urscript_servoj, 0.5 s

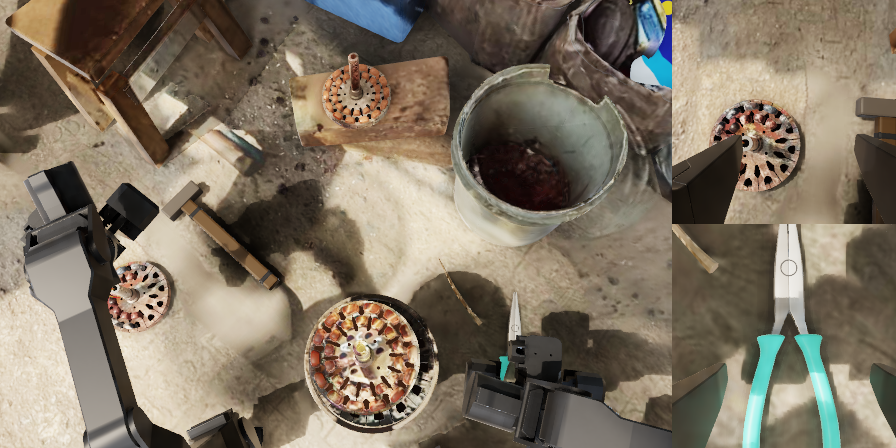R joints 73 76 43 -55 23 79, 122 -132 63, 38 -6 -92, -11 -99 2, 72. L joints 25 82 81 -63 -14 -25, 282 489 218, 28 39 -88, 81 -59 -1, 56. Camera 75 86 980, 30 8 -95, 2 -100 -8
servoj([1.2798, 1.3208, 0.7522, -0.9512, 0.3928, 1.3712]) # right
rq_move(41) # right
servoj([0.4384, 1.4385, 1.4111, -1.1011, -0.2447, -0.4431]) # left
rq_move(88) # left

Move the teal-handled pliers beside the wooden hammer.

servoj([1.2575, 1.3825, 0.6627, -0.7901, 0.3916, 1.3392]) # right
rq_move(87) # left
